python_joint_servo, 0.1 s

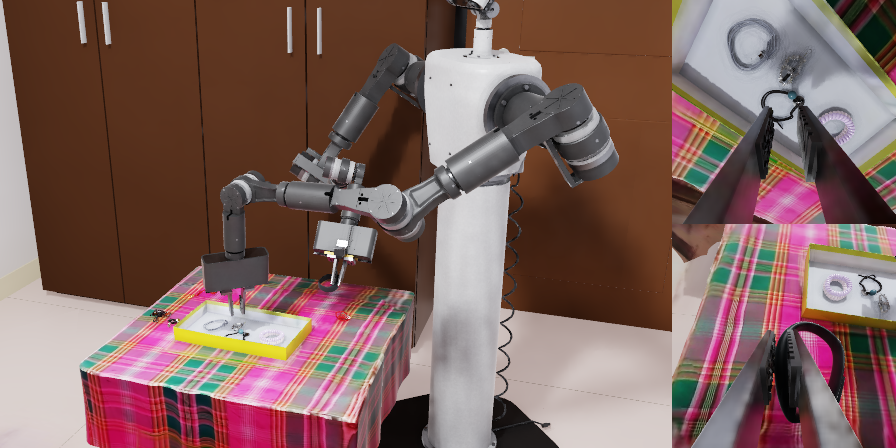R joints -55 86 27 -105 21 78 14, 396 54 100, 40 49 -77, 83 -55 8, 9. L joints -144 -106 147 -40 -42 82 44, 646 72 79, -2 -13 -99, -100 1 1, 19. Camera 989 1678 878, -32 -88 -34, -94 34 0
right.servo_j([-0.968, 1.499, 0.473, -1.835, 0.366, 1.356, 0.250])
right.gripper.move(0.009)
left.servo_j([-2.518, -1.848, 2.560, -0.704, -0.735, 1.431, 0.774])
left.gripper.move(0.019)

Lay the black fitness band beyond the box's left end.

right.servo_j([-0.960, 1.510, 0.466, -1.847, 0.425, 1.341, 0.151])
right.gripper.move(0.004)
left.gripper.move(0.018)
